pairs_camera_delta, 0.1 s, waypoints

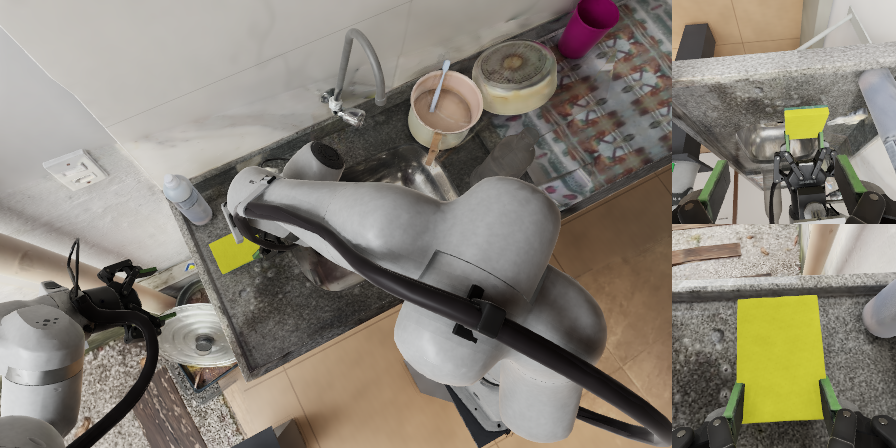R -190 40 1067, -51 47 72, -46 -86 23, 65. L -334 134 930, 53 -9 85, -45 -87 19, 90. Camera 1104, 0 -28 -96

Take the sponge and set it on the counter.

R: position x=-17 y=+2 z=+32 rotation rx=-1.1 ry=-0.3 rz=-0.7 grip=-40 | L: position x=-30 y=+14 z=-34 rotation rx=-0.4 ry=+0.3 rz=-0.2 grip=+1
